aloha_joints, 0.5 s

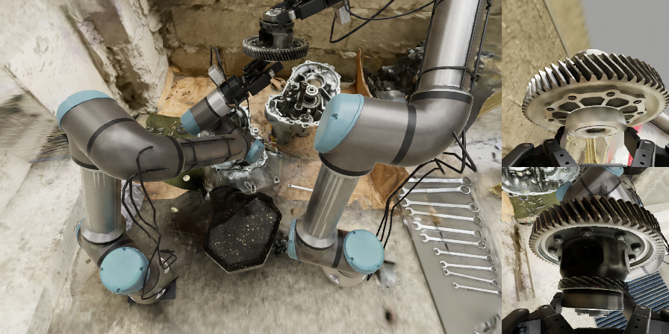R joints 71 -73 45 -7 -34 -129, 496 -120 582, -18 93 -32, -94 -6 34, 75. L joints 42 -62 105 -255 -113 143, 456 -125 486, 24 -84 49, -94 -6 35, 74. Camera -135 -19 986, 48 -2 -88, -7 -100 -2
[0.737, -1.086, 1.827, -4.444, -1.969, 2.494, 0.84, 1.247, -1.275, 0.782, -0.114, -0.596, -2.253, 0.86]

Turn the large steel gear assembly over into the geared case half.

[0.756, -1.004, 1.729, -4.517, -1.990, 2.632, 0.39, 1.254, -1.284, 0.761, -0.166, -0.622, -2.368, 0.39]
